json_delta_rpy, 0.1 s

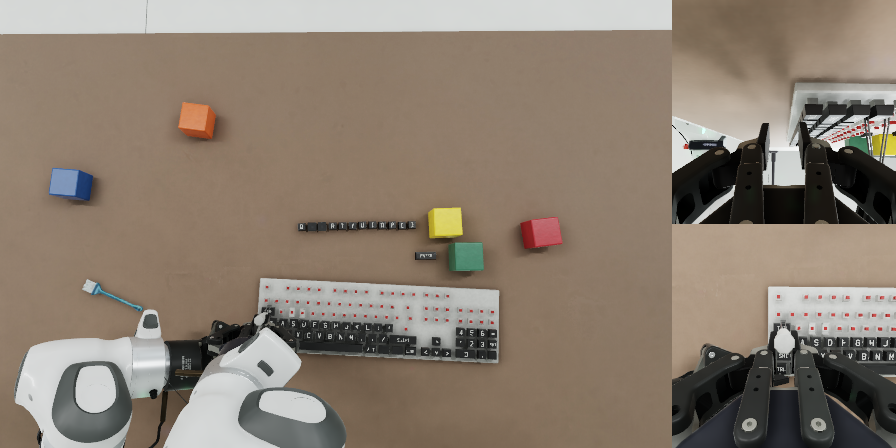R 381 130 108, 35 -2 -94, -5 -100 0, 15. L 313 141 46, -5 -82 -57, 100 -6 -1, 28. Camera 457 4 867, 11 0 -99, -1 -100 0

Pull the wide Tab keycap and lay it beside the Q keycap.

{"right": {"position": {"x": -0.1, "y": -0.7, "z": -2.9}, "grip": 0.00}, "left": {"position": {"x": 0.0, "y": 0.0, "z": -1.4}}}
